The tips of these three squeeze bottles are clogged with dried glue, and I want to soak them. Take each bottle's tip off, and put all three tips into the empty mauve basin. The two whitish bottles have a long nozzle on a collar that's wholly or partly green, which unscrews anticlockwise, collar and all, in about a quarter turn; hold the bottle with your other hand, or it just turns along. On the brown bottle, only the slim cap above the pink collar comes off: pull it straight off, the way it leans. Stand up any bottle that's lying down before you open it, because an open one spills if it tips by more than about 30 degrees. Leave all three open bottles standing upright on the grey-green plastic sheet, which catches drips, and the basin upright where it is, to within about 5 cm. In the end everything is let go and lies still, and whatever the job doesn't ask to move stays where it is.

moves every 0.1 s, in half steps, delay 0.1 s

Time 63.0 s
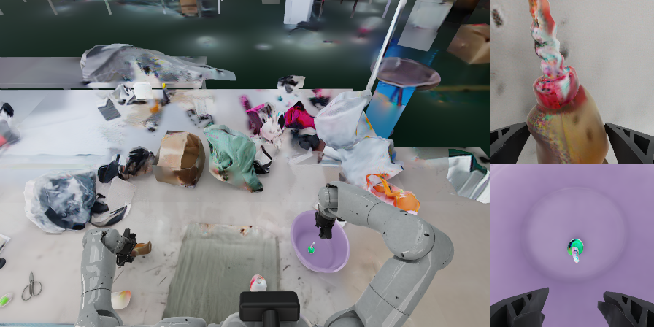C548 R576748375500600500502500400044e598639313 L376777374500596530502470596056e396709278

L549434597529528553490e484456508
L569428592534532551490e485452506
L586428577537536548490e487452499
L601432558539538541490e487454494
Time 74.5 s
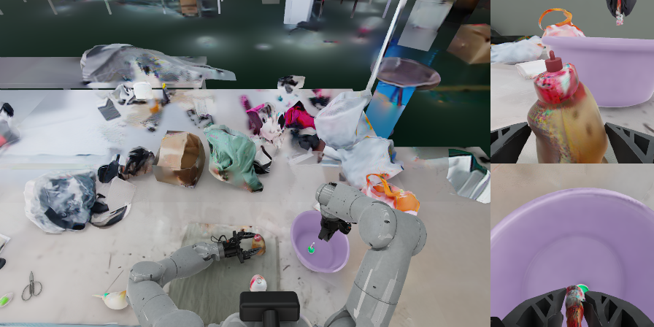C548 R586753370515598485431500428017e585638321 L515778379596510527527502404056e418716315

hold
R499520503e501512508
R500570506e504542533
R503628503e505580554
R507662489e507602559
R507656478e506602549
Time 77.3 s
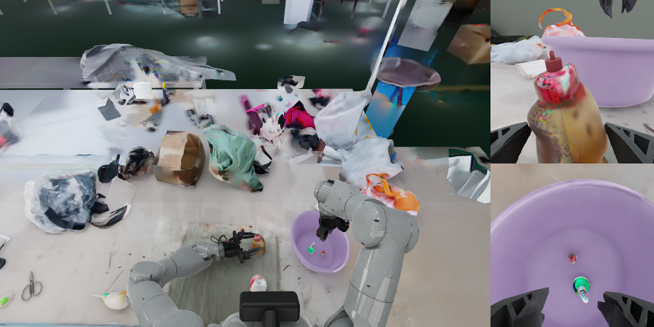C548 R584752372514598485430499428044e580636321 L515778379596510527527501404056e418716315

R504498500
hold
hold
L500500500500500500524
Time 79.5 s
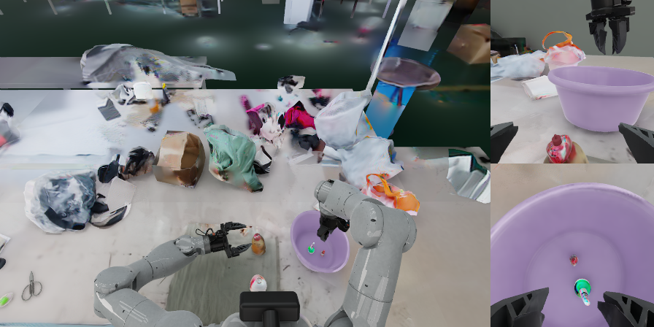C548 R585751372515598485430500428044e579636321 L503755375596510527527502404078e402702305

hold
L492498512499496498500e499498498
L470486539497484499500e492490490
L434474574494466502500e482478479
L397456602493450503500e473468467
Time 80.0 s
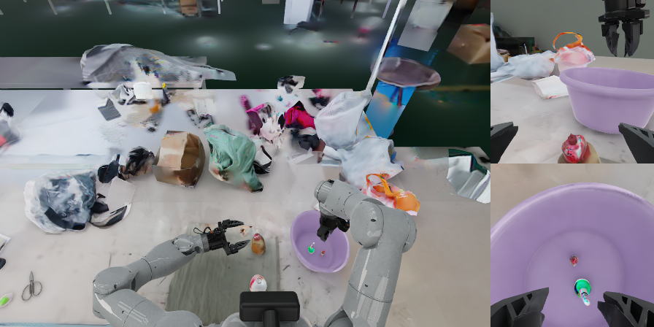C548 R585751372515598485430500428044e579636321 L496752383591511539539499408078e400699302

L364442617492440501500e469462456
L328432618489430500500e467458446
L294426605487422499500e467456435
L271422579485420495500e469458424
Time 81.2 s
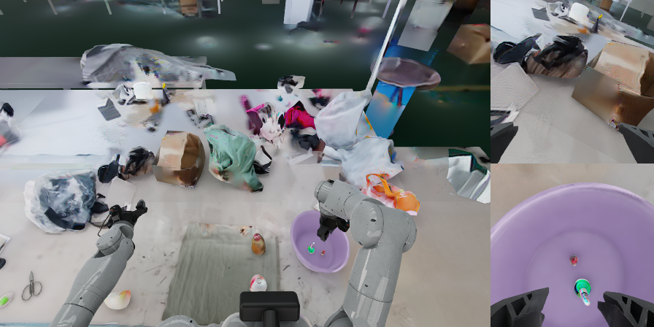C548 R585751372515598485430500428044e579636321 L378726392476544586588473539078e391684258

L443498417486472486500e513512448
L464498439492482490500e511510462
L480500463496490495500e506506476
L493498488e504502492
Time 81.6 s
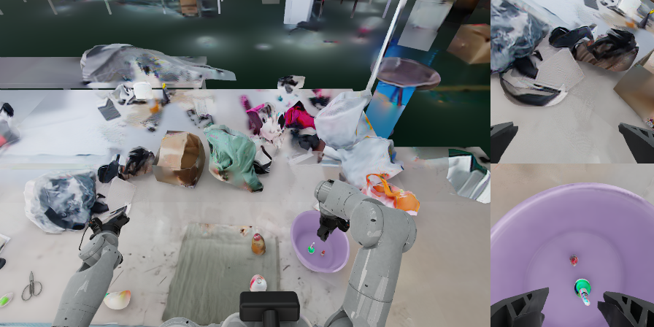C548 R585751372515598485430500428044e579636321 L366726375465555576576470557078e393686248

hold
hold
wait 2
L493504492497496497500e500502500
L470520471492488490500e502504493
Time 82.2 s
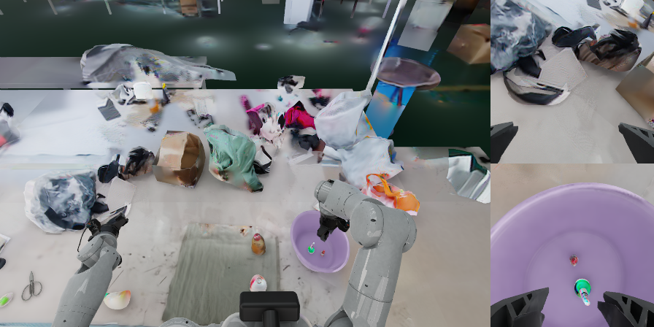C548 R585751372515598485430500428044e579636321 L366726375464556575576470558078e393686246

L444540442485478482500e505510485
L426560410479468474500e509516478
L426572389477466466500e513522472
L437582372475464456500e515528471
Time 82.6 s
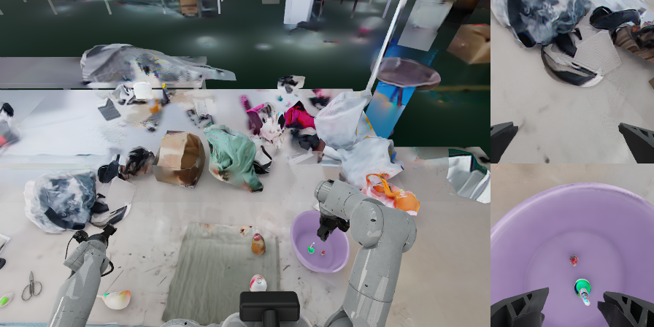C548 R585751372515598485430500428044e579636321 L354738358464573558556467576078e395689243

L455584363475466452500e517534470
L478582367478472448500e519538471
L501578378484476446500e521542475
L516570394489480448500e521542477
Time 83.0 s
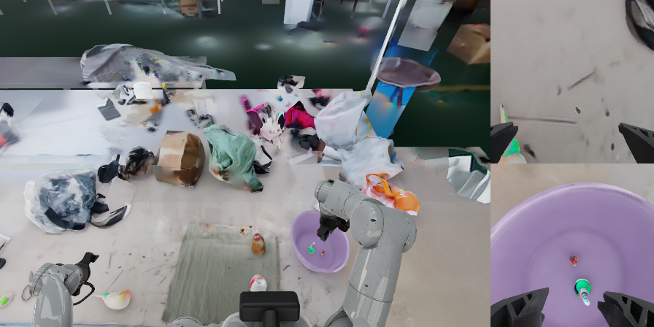C548 R585751372515598485430500428044e579636321 L350755330487591539526465590078e399696237

L526562411495486453500e521540482
L530552427500492460500e520538486
L530540444502496465500e517534489
L523528464504496475500e513524495
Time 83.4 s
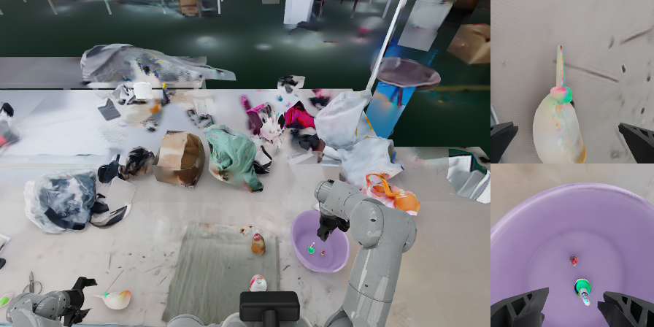C548 R585751372515598485430500428044e579636321 L356765315511592537510462592078e402703234

L512518481501498487500e507514497
L505510492e502506499
hold
hold
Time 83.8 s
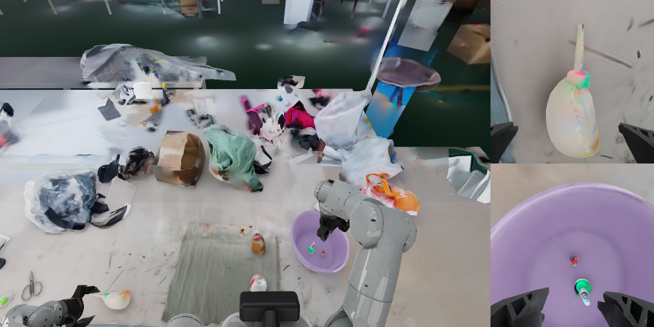C548 R585751372515598485430500428044e579636321 L359768312519591538506460592078e404706233

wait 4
L500510504502498499500e504508500
L501540515508496499500e508524504
L507574525514496497500e514540508
L520592531515498494500e516548515
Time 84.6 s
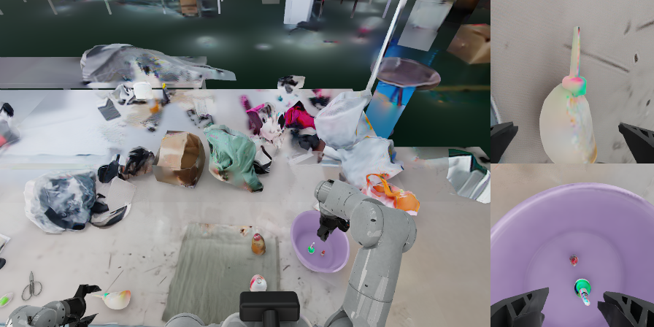C548 R585751372515598485430500428044e579636321 L359773315518589542505456590078e405709234

L528584534513500495500e515546518
L525558527507500497500e511532513
L513524512e505514507
L503506501
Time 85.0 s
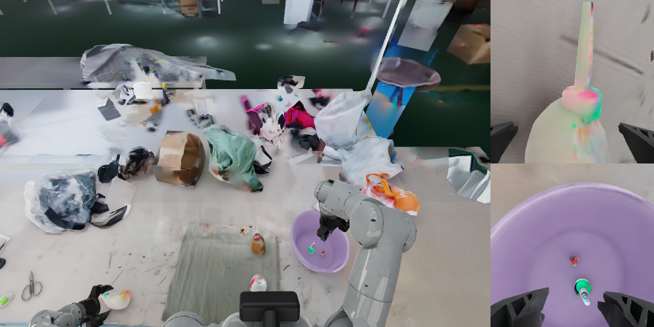C548 R585751372515598485430500428044e579636321 L363787321520585549503449586078e407716237

hold
hold
hold
hold
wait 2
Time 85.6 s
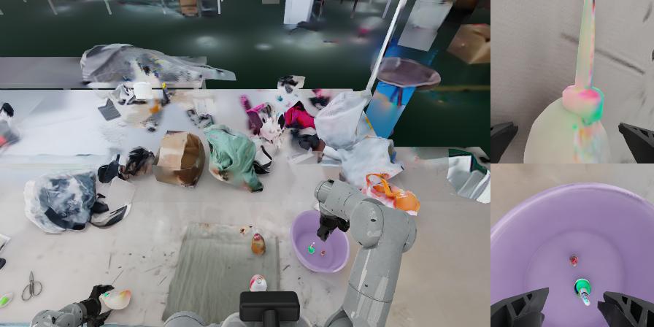C548 R585751372515598485430500428044e579636321 L363787320520585549503449586078e407717237

hold
L500500500500500500460
L500500500500500500460
L500500500500500500460
L500500500499500498460
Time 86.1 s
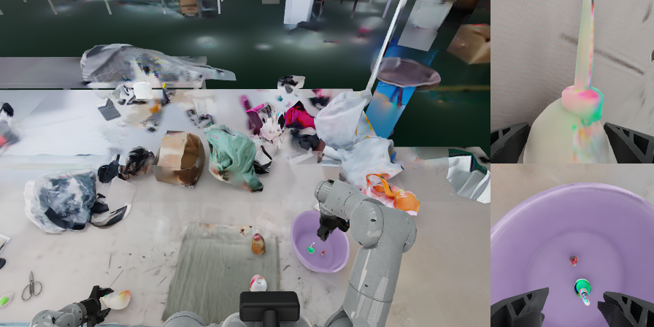C548 R585751372515598485430500428044e579636321 L363787320520585549503449586055e407717237

L500500500499500498460
L500500500500502500460
L500486500
L500474500
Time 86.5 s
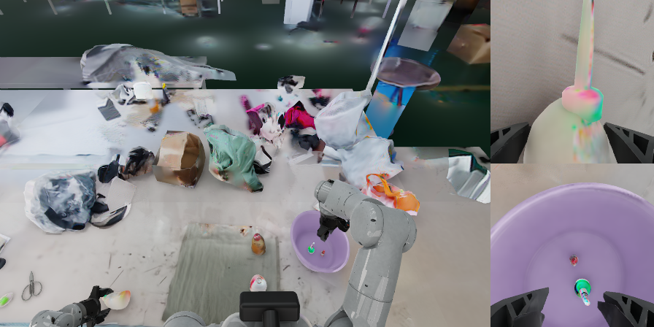C548 R585751372515598485430500428044e579636321 L363787320521585549503450586055e407716237

L500464504
L499460503
L499474503e490474491
L499490503e493480494
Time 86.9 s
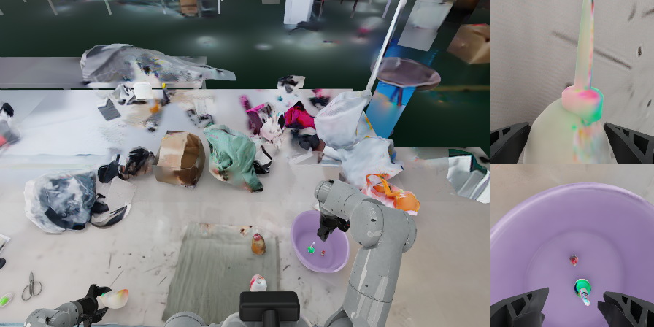C548 R585751372515598485430500428044e579636321 L363781320520585549503449586055e406713235

hold
hold
L503498503
L501498504
hold
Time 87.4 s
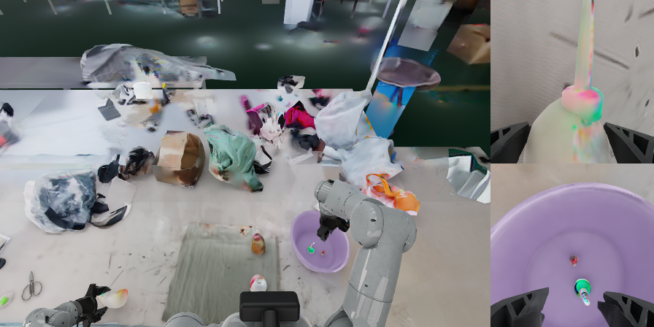C548 R585751372515598485430500428044e579636321 L363781320520585549504450586055e405711235

hold
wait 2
L496496500499498503490e499496498
L479490501498498511490e496486495
L458476507495498526490e490474495
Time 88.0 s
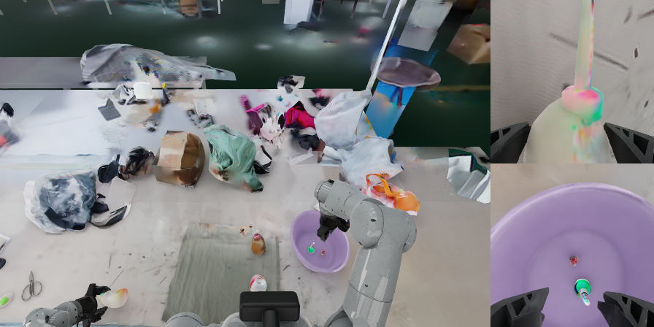C548 R585751372515598485430500428044e579636321 L361780320517586549504450587055e405709235

L439462514492500537490e484462497
L430446529494504547490e480452499
L428432546498506556490e479444501
L437416566502514561490e479440506
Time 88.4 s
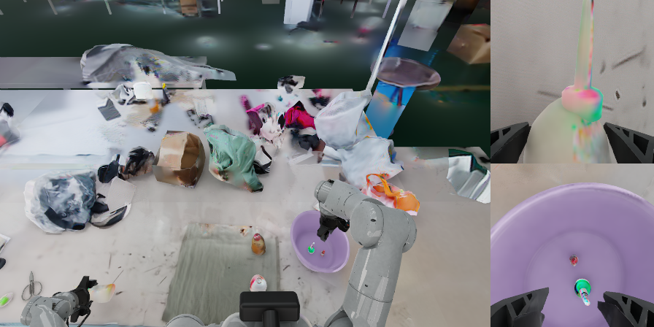C548 R585751372515598485430500428044e579636321 L346770326487588546520457588055e401701235

L458404588505522564490e479440512
L482396607511528564490e481444518
L515398620516536560490e482448522
L544406622518540553490e483454523
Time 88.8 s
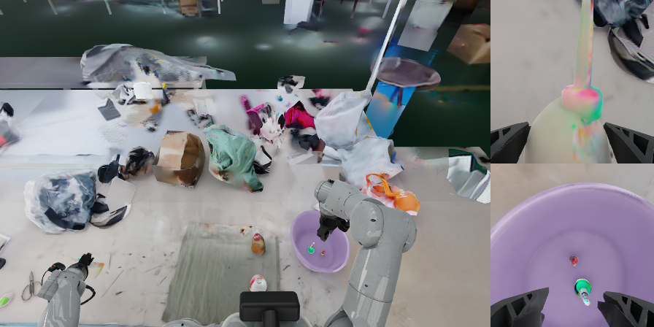C548 R585751372515598485430500428044e579636321 L340751345461574555549466580055e398691237

L568420613516542543490e486462525
L576436595515538535490e489470523
L567454571512530526490e492480518
L545476541506520515490e495488510
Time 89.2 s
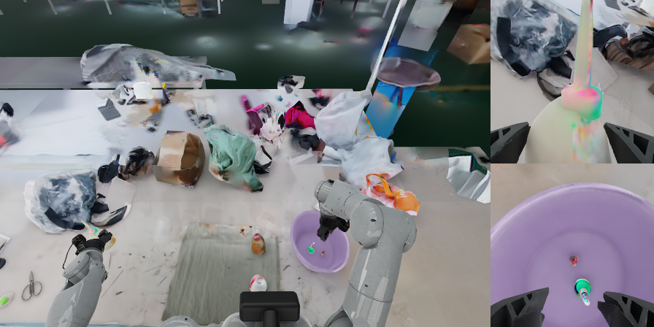C548 R585751372515598485430500428044e579636321 L354735368461552576579477556055e395684242

L516488515502508506490e499496503
L501496502
L500496500
L501496502
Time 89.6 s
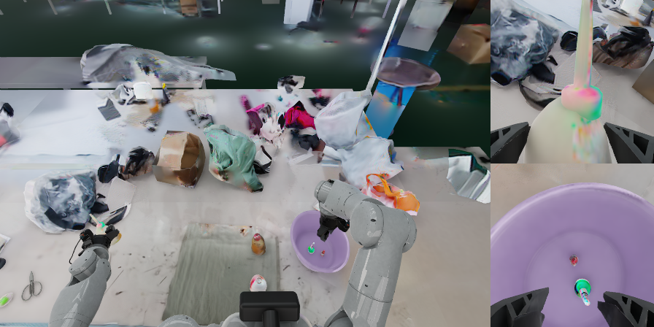C548 R585751372515598485430500428044e579636321 L357733370463551578582479553055e394683243

L499496503
L498496501
L500496500
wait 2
L504498509503502503490e498498505
L518498536507512506490e491496522
L547506570509526512490e483494547
L578514599513538517490e479494570
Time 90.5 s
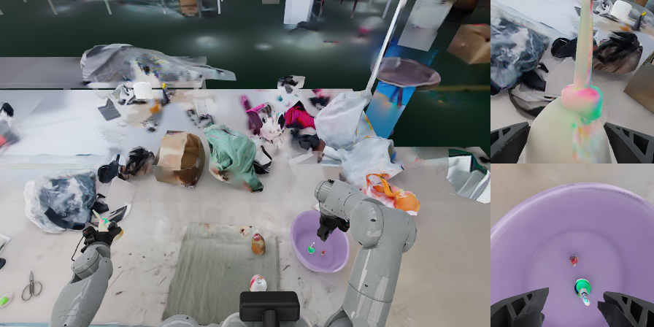C548 R585751372515598485430500428044e579636321 L360732376466546582586480547055e393682247

L619530613515552516490e480498589
L663550610515564518490e485508602
L705570592516576515490e492522610
L748592557515586511490e502538613
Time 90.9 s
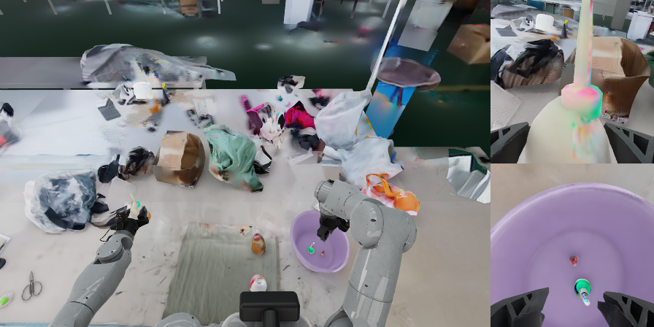C548 R585751372515598485430500428044e579636321 L389736399500530595599489504055e390684265

L771610510515592507490e514552610
L783622456513594501490e523566602
L767624404510592498490e532574586
L741610367508588493490e539578569
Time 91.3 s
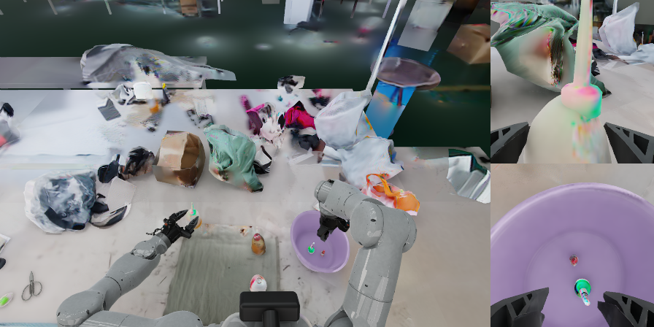C548 R585751372515598485430500428044e579636321 L454759395568518571573498431055e394696288

L699592353507578491490e541574553
L654574359507564491490e538564539
L604554384505548492490e531550525
L556534428502528495490e519530512
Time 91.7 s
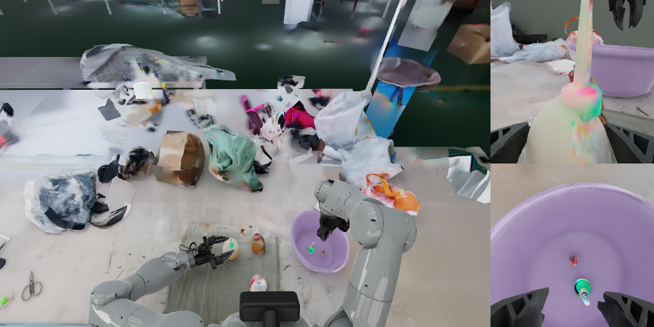C548 R585751372515598485430500428044e579636321 L486772369593510535535500406055e400707297

L520516473499508498490e508512504
L502504495
hold
hold
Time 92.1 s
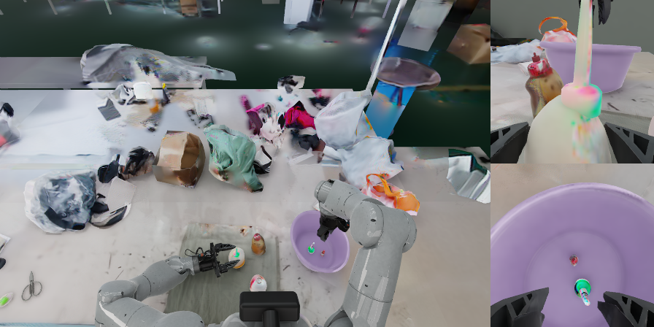C548 R585751372515598485430500428044e579636321 L490775363596508527528500404055e402711298

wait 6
L500504500
L500508500
L501510502
L503508501
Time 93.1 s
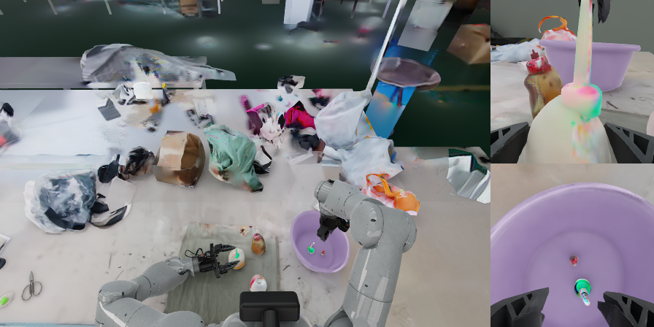C548 R585751372515598485430500428044e579636321 L490776363596508528528500404055e403711298

L500508500
L500510500
L501512502
L503510501e505516492
